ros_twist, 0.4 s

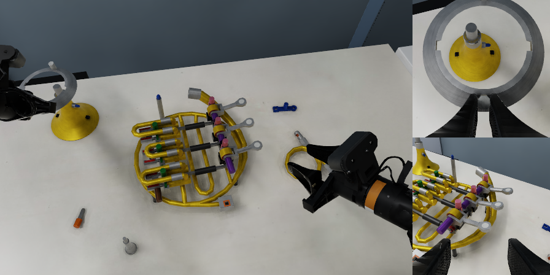R 267 -192 198, 77 48 -42, 53 -85 0, 49. L 476 309 203, 53 -16 -83, -29 -96 0, 11. Camera -5 37 736, 54 -9 -83, -17 -99 0

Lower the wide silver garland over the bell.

right_twist: {linear: {x: 0.000, y: 0.000, z: 0.000}, angular: {x: 0.00, y: 0.00, z: 0.00}}
right_gripper: {position: 0.050}
left_twist: {linear: {x: 0.116, y: -0.002, z: -0.155}, angular: {x: 0.05, y: 0.11, z: 0.11}}
left_gripper: {position: 0.000}
